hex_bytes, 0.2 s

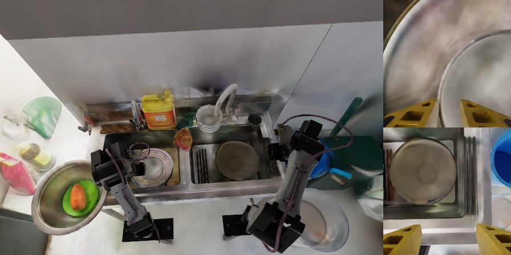R 323 753 349, -3 91 41, 100 1 5, 50. L -304 1054 402, 7 90 42, 100 -9 3, 18. Camera 1140, -2 85 53, 100 2 0

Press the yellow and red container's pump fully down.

80080080080080080078788184D65E815816810CDE
